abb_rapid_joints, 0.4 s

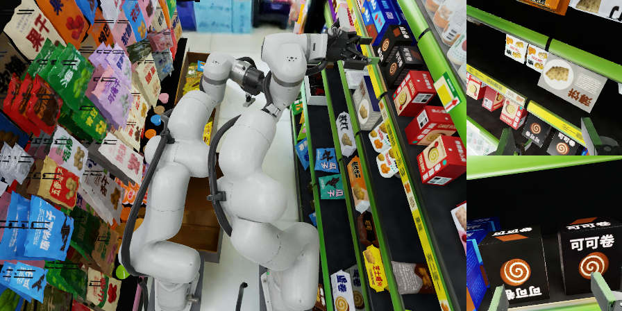R joints -100 -42 74 -97 -47 116 86, 562 -424 62, 1 -100 0, -100 -1 0, 88. L joints -11 44 0 -61 -84 73 -101, 598 -192 -164, -49 -87 -1, 78 -44 -46, 72. Camera -170 -12 615, 52 1 -85, 4 -100 1
T_ROB_R: MoveAbsJ [-99.6,-42.3,74.2,-96.7,-47.4,116.2,85.5], vmax, fine, tool0;
T_ROB_R: g_MoveTo 87.6;
T_ROB_L: MoveAbsJ [-11.3,43.6,-0.5,-60.6,-84.4,73.0,-100.8], vmax, fine, tool0;
T_ROB_L: g_MoveTo 71.8;

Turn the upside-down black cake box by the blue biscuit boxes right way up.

T_ROB_R: MoveAbsJ [-105.8,-41.8,79.7,-91.4,-46.2,114.7,84.9], vmax, fine, tool0;
T_ROB_R: g_MoveTo 87.2;
